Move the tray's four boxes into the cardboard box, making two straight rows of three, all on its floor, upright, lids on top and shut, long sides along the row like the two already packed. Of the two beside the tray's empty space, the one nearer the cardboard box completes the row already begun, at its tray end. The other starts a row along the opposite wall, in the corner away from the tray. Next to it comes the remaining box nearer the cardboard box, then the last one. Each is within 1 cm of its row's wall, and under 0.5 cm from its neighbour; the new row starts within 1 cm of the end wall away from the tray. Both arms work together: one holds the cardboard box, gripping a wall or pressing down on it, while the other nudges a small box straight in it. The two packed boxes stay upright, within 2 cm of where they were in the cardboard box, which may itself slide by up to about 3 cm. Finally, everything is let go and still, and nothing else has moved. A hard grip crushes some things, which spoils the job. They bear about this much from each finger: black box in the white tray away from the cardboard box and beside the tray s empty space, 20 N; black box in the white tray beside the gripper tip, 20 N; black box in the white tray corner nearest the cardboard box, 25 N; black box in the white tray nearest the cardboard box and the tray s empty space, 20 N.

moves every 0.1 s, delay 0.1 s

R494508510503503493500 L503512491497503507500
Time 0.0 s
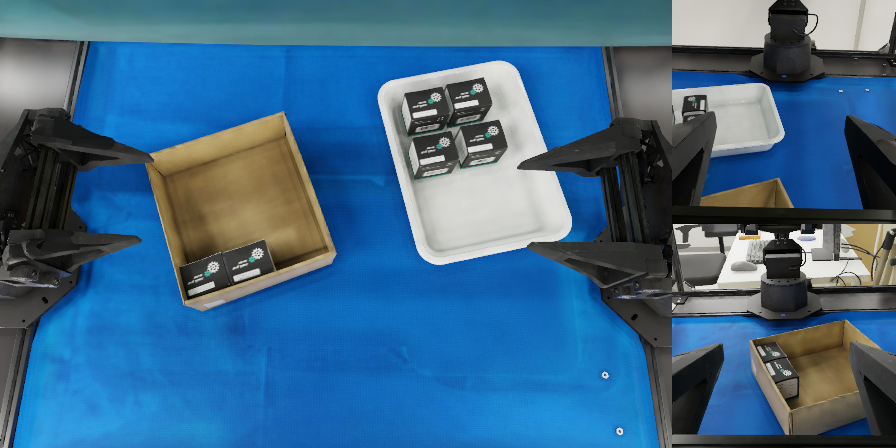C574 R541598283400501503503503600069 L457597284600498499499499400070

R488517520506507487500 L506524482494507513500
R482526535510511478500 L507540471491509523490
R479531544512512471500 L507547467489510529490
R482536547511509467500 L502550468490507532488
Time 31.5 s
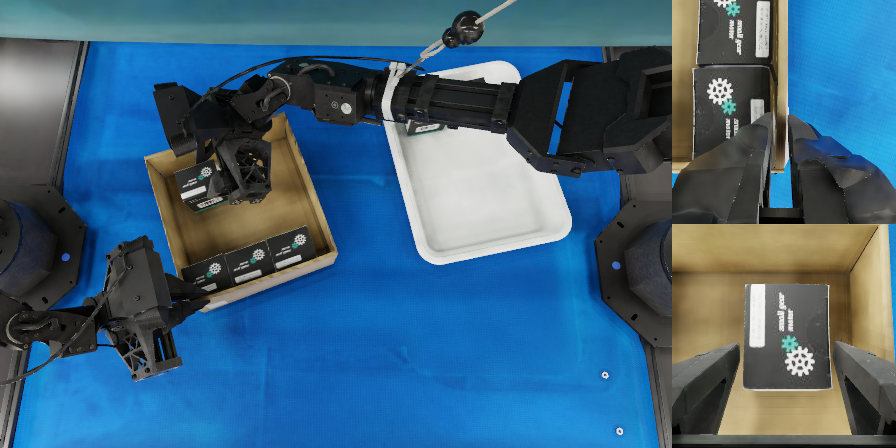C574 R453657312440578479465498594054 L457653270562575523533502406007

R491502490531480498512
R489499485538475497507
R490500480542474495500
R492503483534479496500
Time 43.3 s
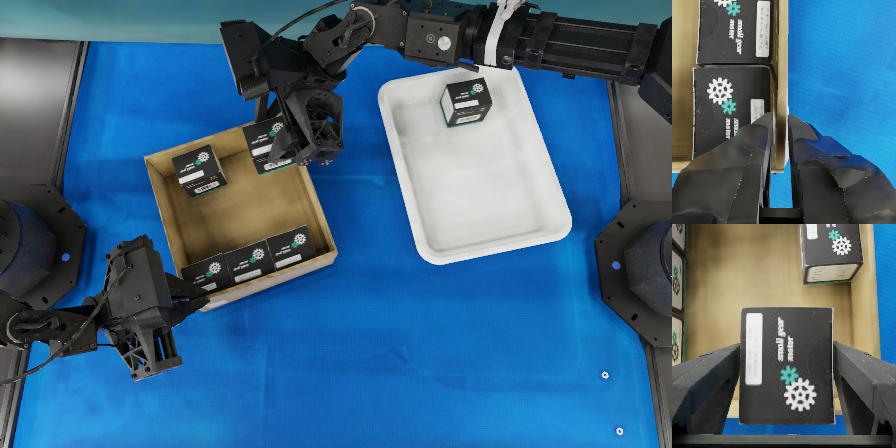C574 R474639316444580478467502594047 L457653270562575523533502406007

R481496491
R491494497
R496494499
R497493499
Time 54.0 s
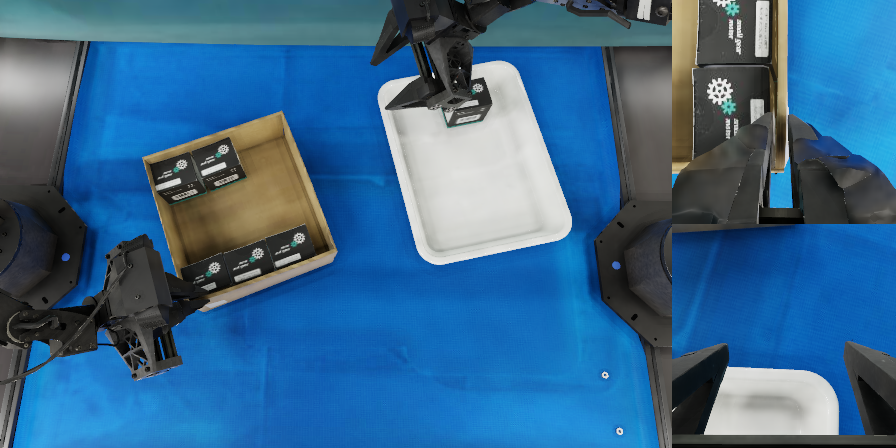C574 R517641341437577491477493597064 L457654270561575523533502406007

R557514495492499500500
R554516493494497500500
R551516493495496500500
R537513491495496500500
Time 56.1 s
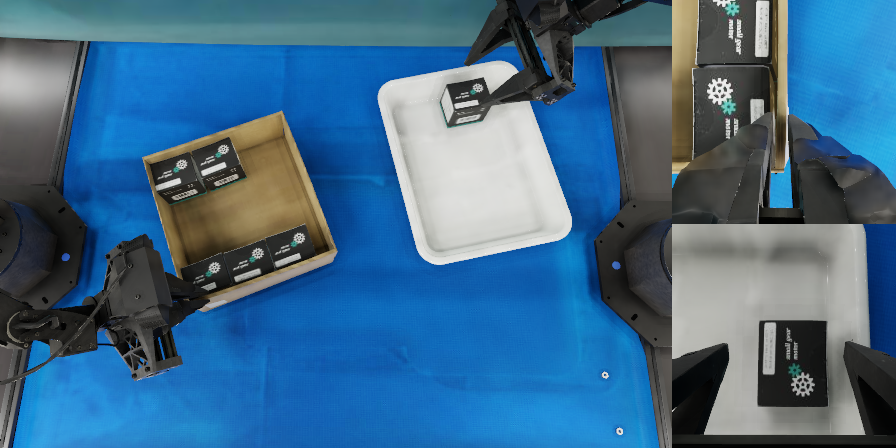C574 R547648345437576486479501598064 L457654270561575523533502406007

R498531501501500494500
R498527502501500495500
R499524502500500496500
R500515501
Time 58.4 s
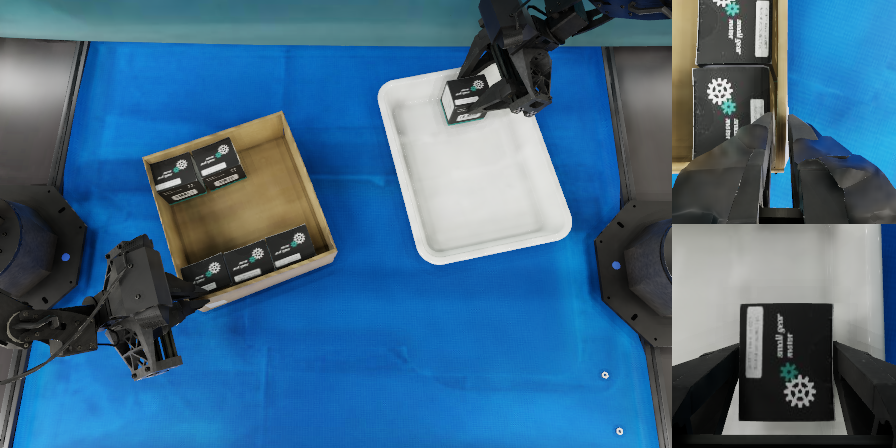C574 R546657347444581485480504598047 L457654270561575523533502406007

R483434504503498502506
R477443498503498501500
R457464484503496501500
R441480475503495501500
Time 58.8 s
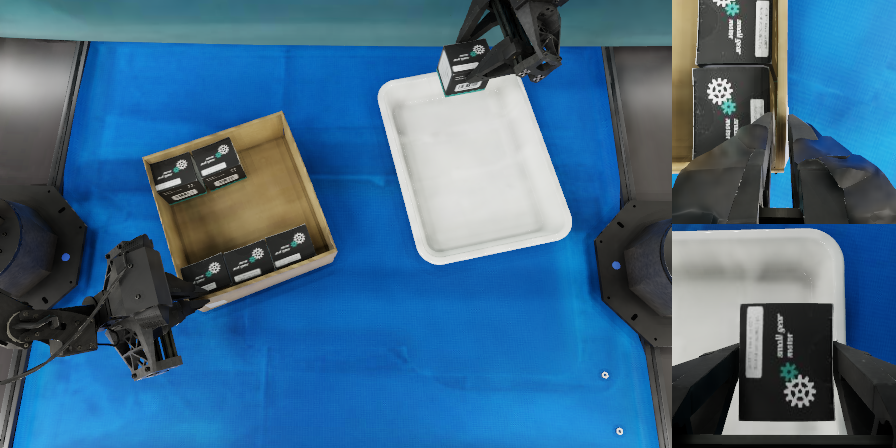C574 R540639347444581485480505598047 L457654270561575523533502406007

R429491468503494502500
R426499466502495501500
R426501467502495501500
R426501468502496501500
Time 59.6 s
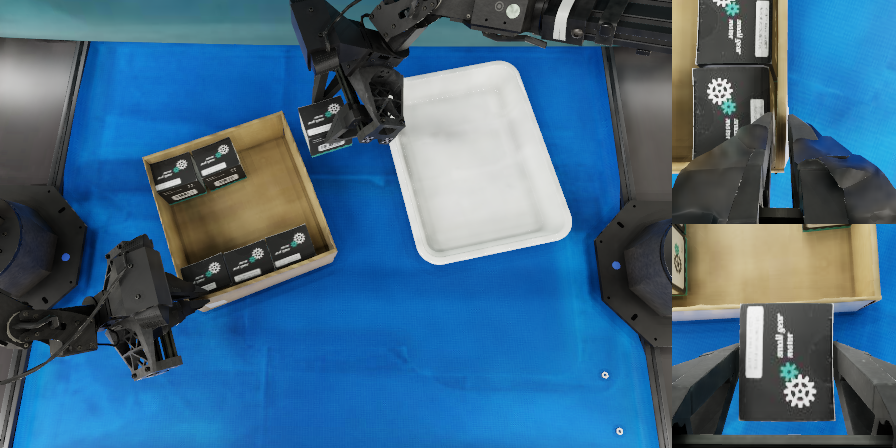C574 R494639325446582479469504595047 L457654270561575523533502406007

R452496481502497502500
R466494488502498503500
R482492497501500503500
R491490502501501503500
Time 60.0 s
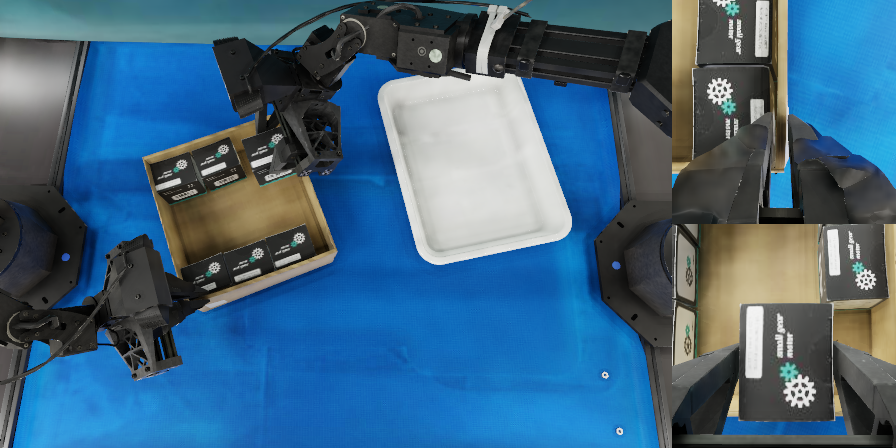C574 R476641315448582477465503593047 L457654270561575523533502406007

R496490504
R497490504
R497490504
R498490504
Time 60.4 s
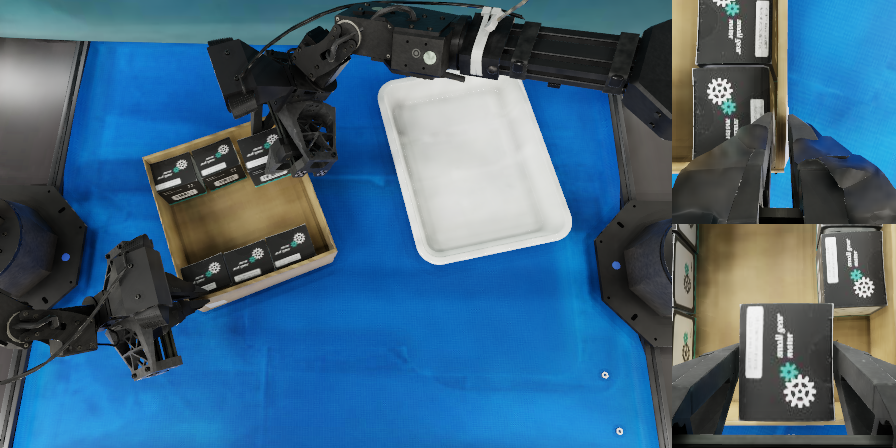C574 R475641315447582477465503594047 L457654270561575523533502406007

R498491504
R498492503
R499494502
R500494502
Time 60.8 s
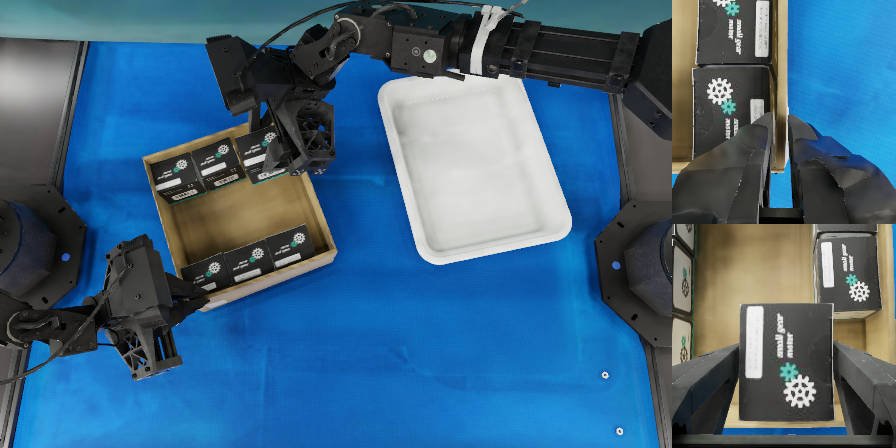C574 R474640315447582478465503594047 L457654270561575523533502406007

R500495501
R500495501
R501495501
R501496501
R501497501
hold
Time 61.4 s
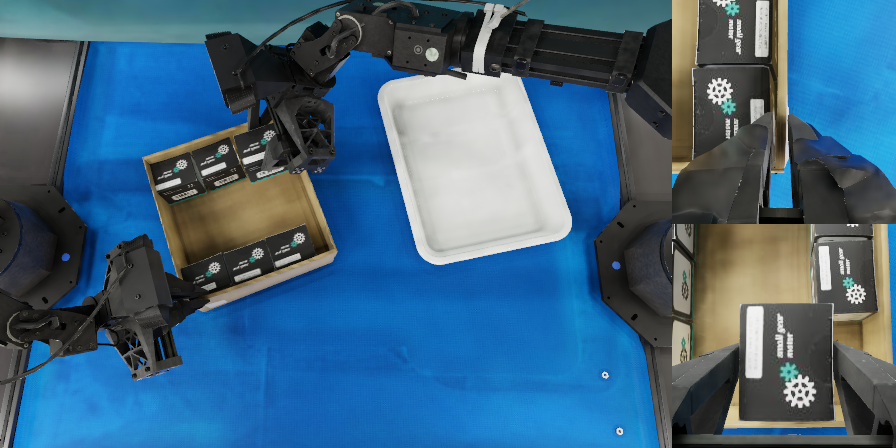C574 R474639315446581478465502594047 L457654270561575523533502406007

hold
hold
R502510499500499499500
R504518497
R504533498
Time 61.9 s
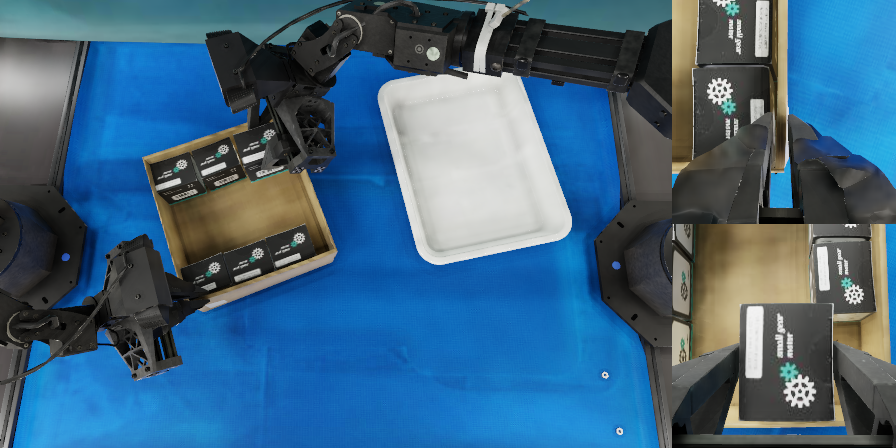C574 R474640315446581478465502594047 L457654270561575523533502406007

R503544499
R500549505
R499552510499499497500
R496546510499499497500
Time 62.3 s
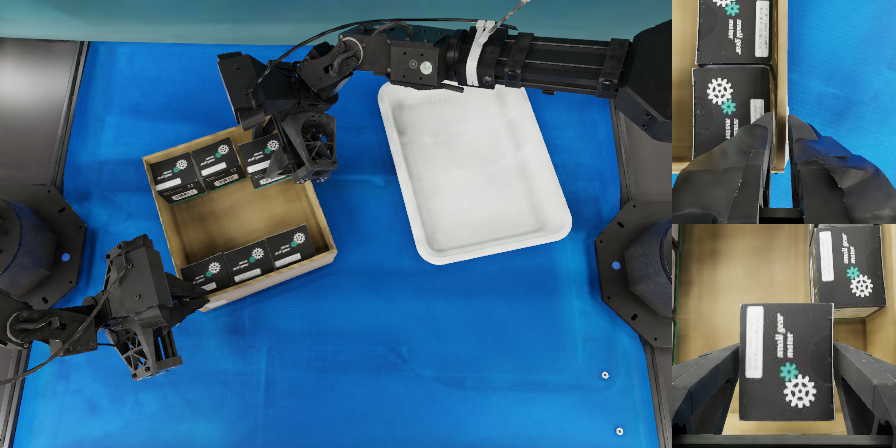C574 R474649316444580479465500593047 L457654270561575523533502406007

R493539509499500497500
R488526502
R488519497
R491514495
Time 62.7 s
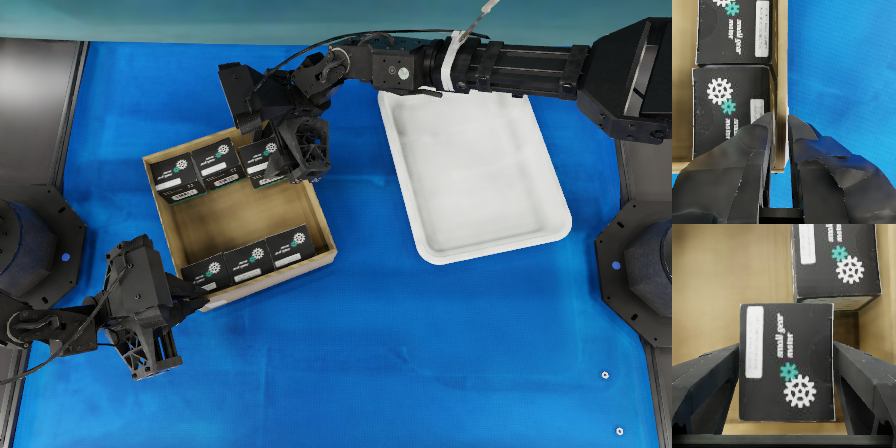C574 R471657320445581479465500594047 L457654270561575523533502406007

R495514494
R497513493
R498514493499498498500
R499511491503499494514
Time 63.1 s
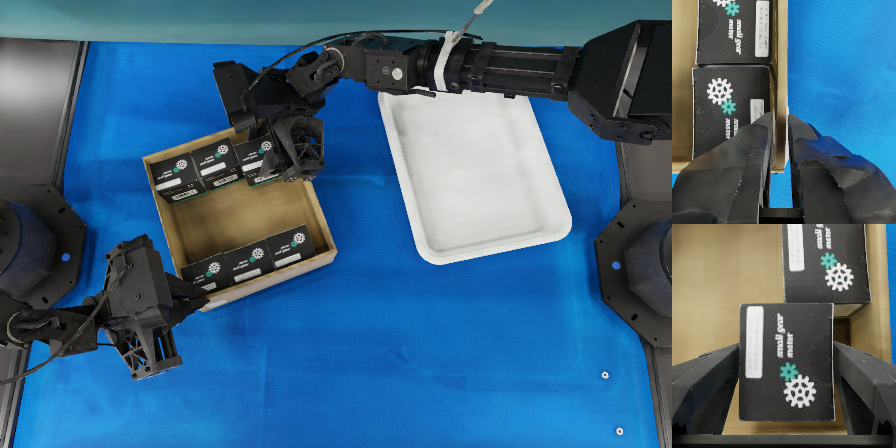C574 R470657320444581480466500594047 L457654270561575523533502406007

R501508490507499490510
R500500494517499488518
R499496499525500487512
R499492498531501488508
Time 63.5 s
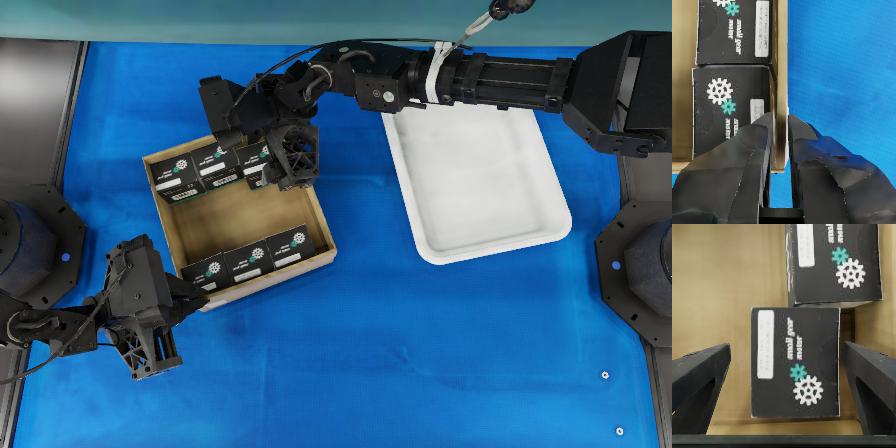C574 R471658320454588491467492594065 L457654270561575523533502406007

R500489493533502490500
R500487493531502494500
R499483494529501498500
R501490499522500501500
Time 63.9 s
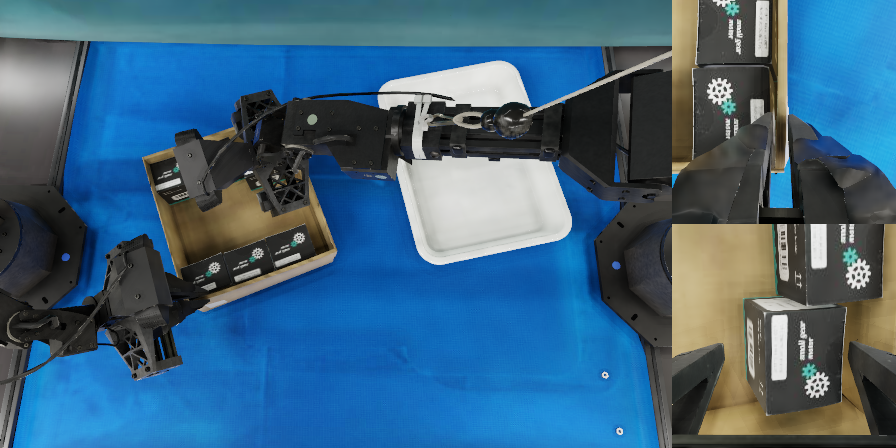C574 R471657318465590525469464588068 L457654270561575523533502406007

R502500500516499502500
R501501501509498502500
R501499501505498501500
R501497498
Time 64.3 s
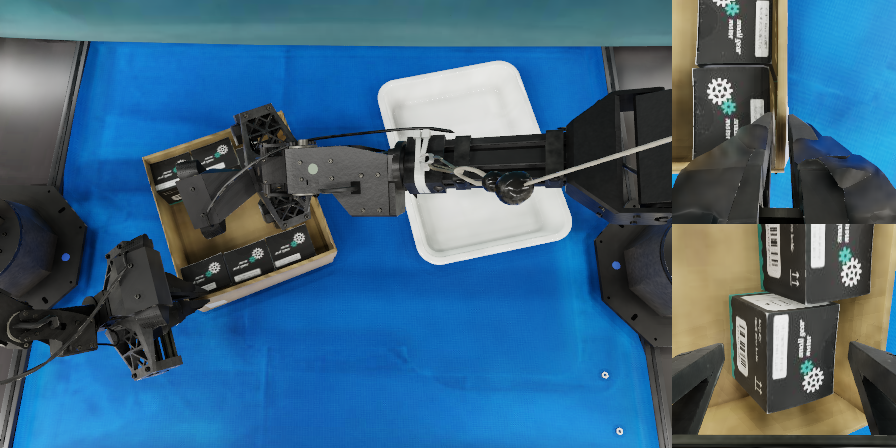C574 R471657318464585539470450581068 L457654270561575523533502406007

R501496497
R501495498
R500494498
R500496497
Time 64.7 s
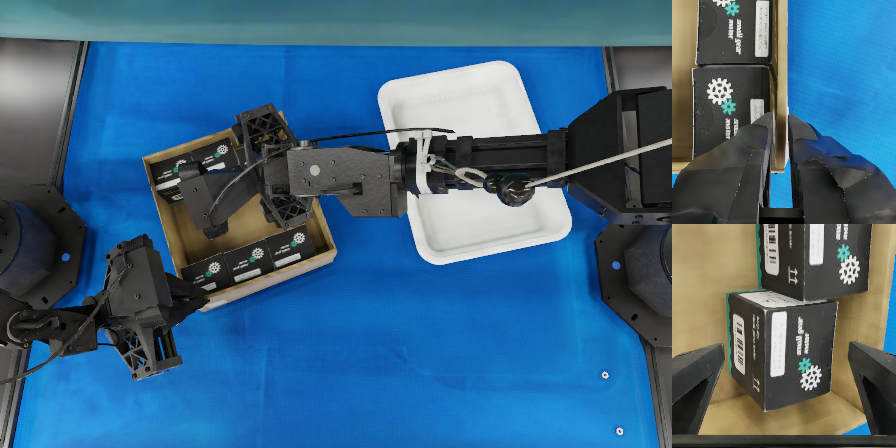C574 R471656319463584540469448580068 L457654270561575523533502406007

R500499498
hold
hold
hold
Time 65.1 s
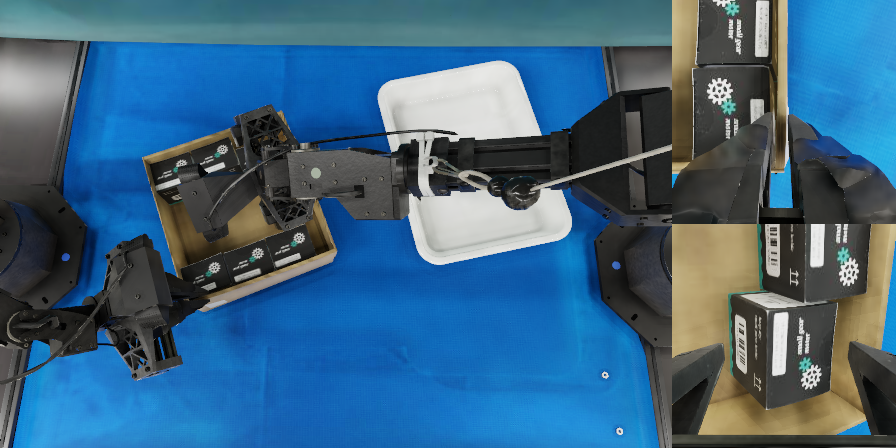C574 R471656318463584540469448579068 L457654270561575523533502406007

hold
R500499511499500501500
R501498522
R498498526498499503500
R497498528498499505500
R493498524498497507500
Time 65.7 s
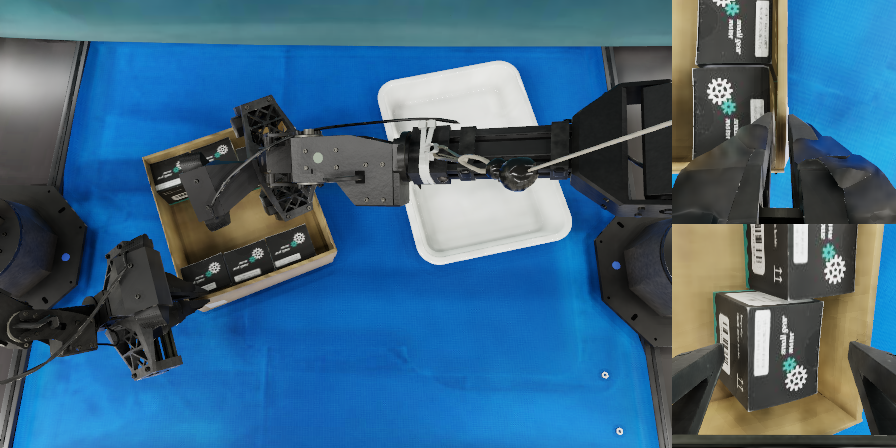C574 R470656322460583538469449580069 L457654270561575523533502406007

R491498519497496508500
R492499516497496508500
R494500514497496507500
R497500511498498504500
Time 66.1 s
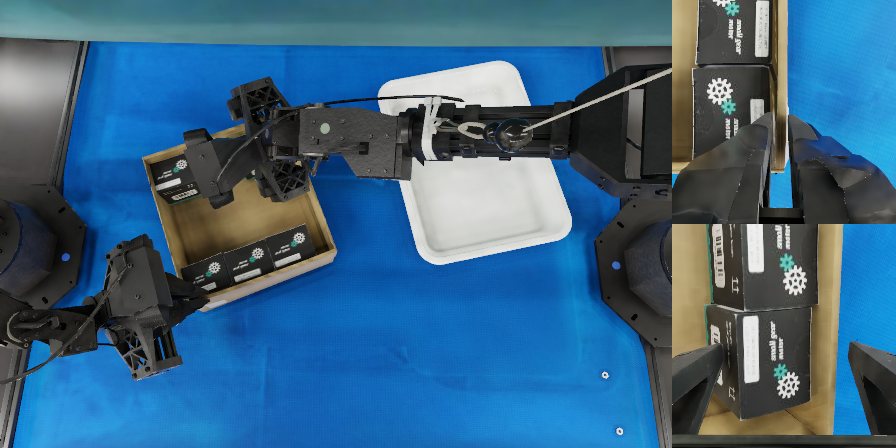C574 R467655326451581533469448580069 L457654270561575523533502406007

R499499508
R501499507
R502499508
R502499508
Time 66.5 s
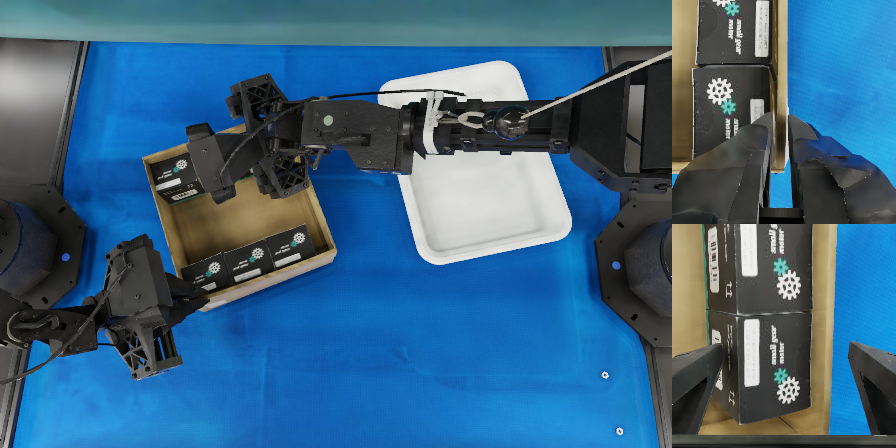C574 R466655326448580531469449580069 L457654270561576523533502406007

R501499508
R501499508
R501499507
R501499506
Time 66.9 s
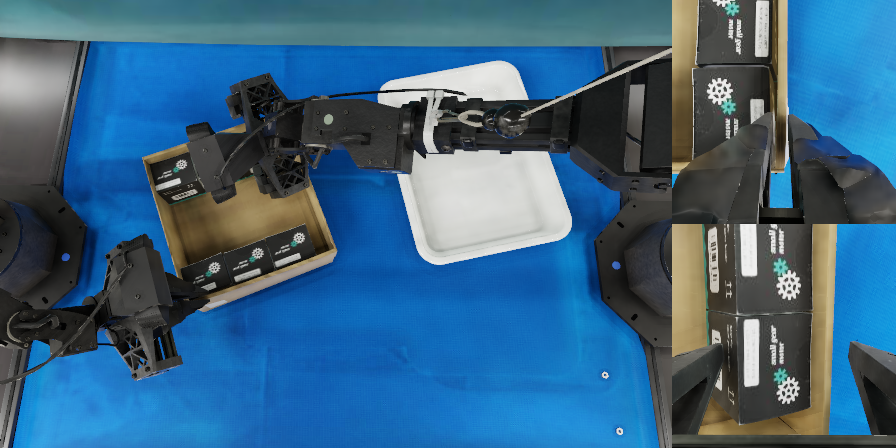C574 R466655326448580530469449580069 L457654270561576523533502406007

R501499507
R501499507
R501499506
R501499506
R501499506
R501499506
R501499505
R501500505
R505500494503504496500
R509500484504507492500
R510497477505506490500 L500500499500500500516
R506495468504504491500 L500500499500500500516
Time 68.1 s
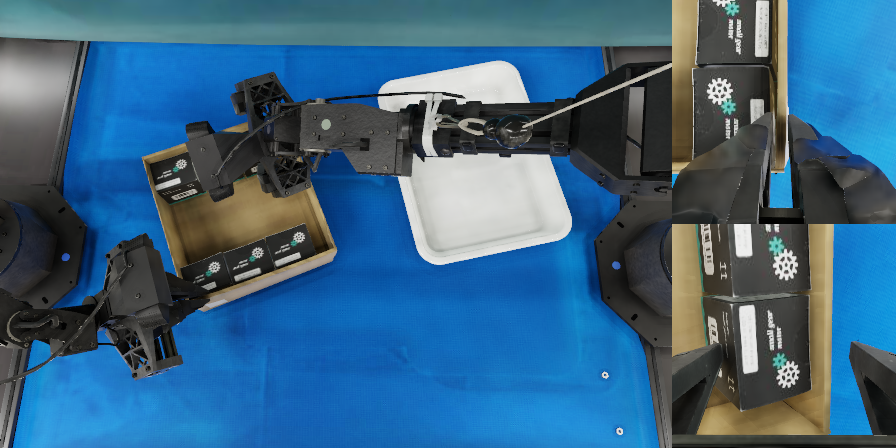C574 R469655328453581535472449581070 L457654270561575523534502406007

R498483466502500495500 L501499499500501499510
R493473466500497498500
R498464474492495502500 L501489499500500501500
R505461481484494505500 L501480499499500502500
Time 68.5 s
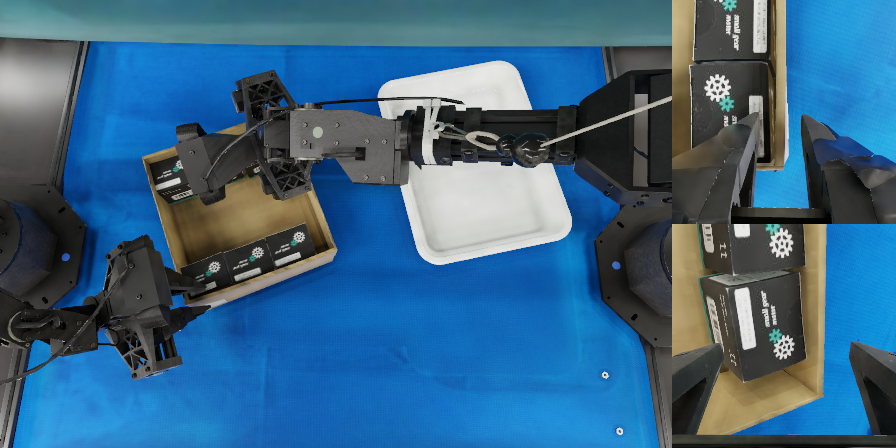C574 R472650326462584540472449581070 L456654270560576523533503406021

R516471490475494507500 L499468497497499502507
R525485498469494507500 L496462497497498503507
R528496499466494508500 L492464496496497502517
R526498496465494508500 L488469494496498501514
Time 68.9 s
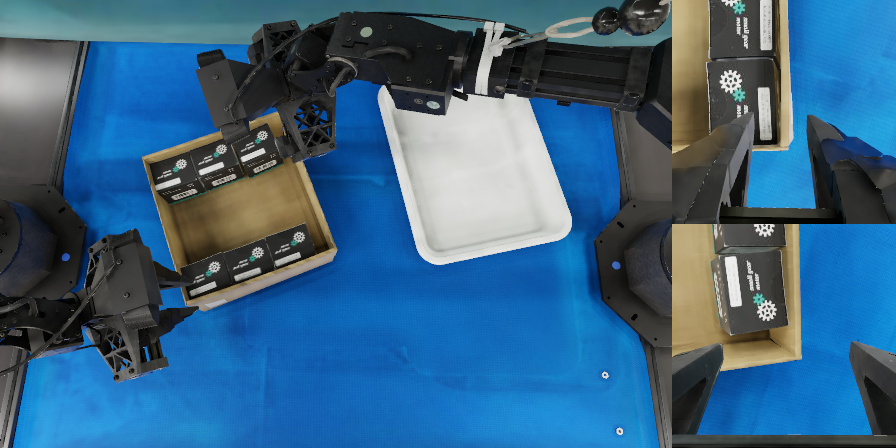C574 R478639330454587514469469590070 L454646270556579523532504405030

R521500489469494507500 L488474492497499501516
R515500485473495506500 L491477491498500500509
R505502479482495503500 L496484494499500500505
R498503475490496501500 L501490496
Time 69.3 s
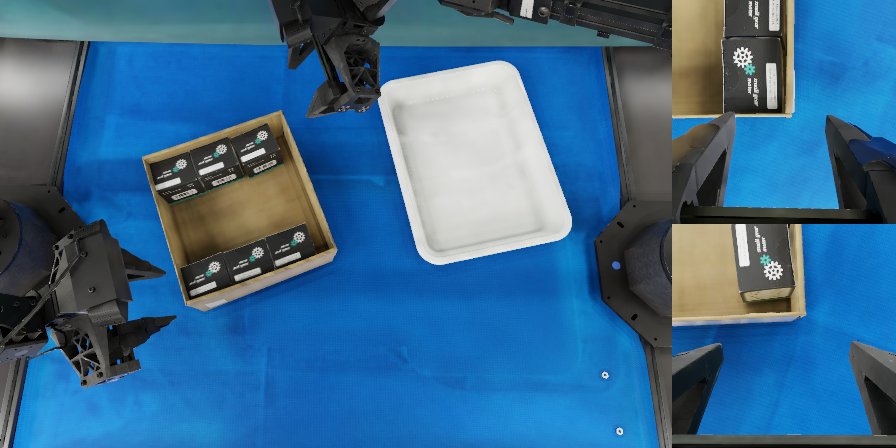C574 R488637336445583486469495595070 L449639268554581522534503406049

R494505473495496499500 L504493497
R493505473496495499500 L504494497
R493506473497495499500 L504494498
R492505474497495499500 L504494497
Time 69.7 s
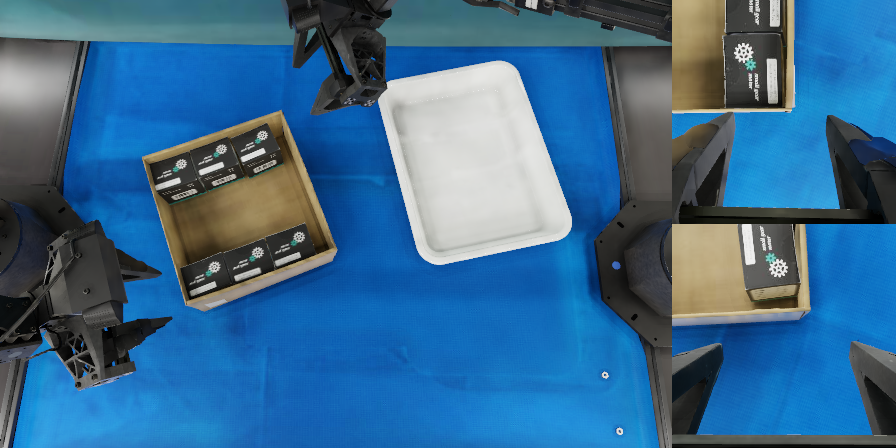C574 R488636336445581482469499595070 L449638268554582522534503406049

R493505477498496499500 L504495498
R496505484498497499500 L502497499
R499505494 L501498500
R500503500
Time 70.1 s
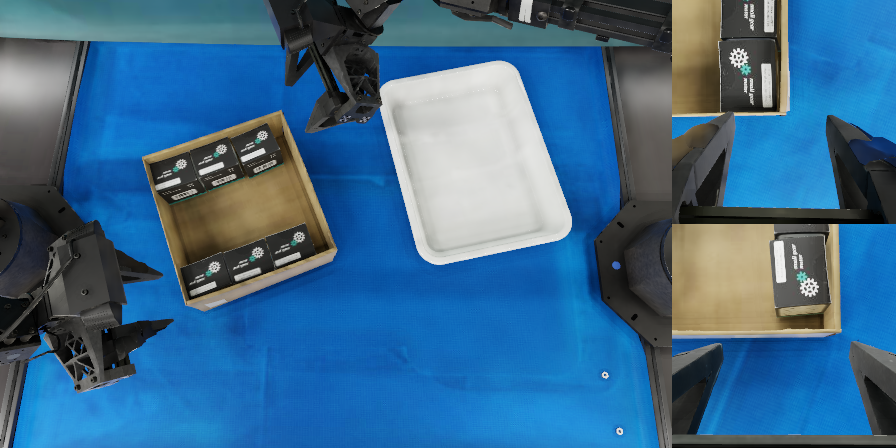C574 R487637330446581478465501594070 L449637267554581521533503406049

R500503501
R501503501
R500503501
R500503501
R500503501
R500503501
R500502501
hold
